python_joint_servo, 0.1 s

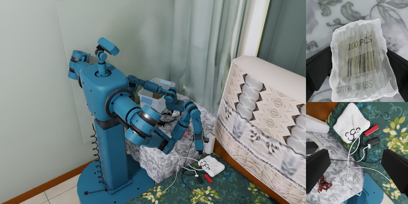R joints 134 -108 92 115 -29 -142 -153, 385 -418 169, 25 -1 -97, -66 -73 -16, 72. L joints 22 115 10 -19 -61 67 -91, 628 80 22, 33 16 -93, 56 -82 6, 60. Camera -543 -1209 1314, 48 67 -56, 81 -59 0
right.servo_j([2.335, -1.890, 1.606, 2.009, -0.500, -2.474, -2.673])
right.gripper.move(0.072)
left.servo_j([0.381, 2.012, 0.175, -0.338, -1.069, 1.164, -1.583])
left.gripper.move(0.060)

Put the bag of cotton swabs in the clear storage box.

left.servo_j([0.374, 2.010, 0.212, -0.340, -1.106, 1.160, -1.588])
left.gripper.move(0.017)
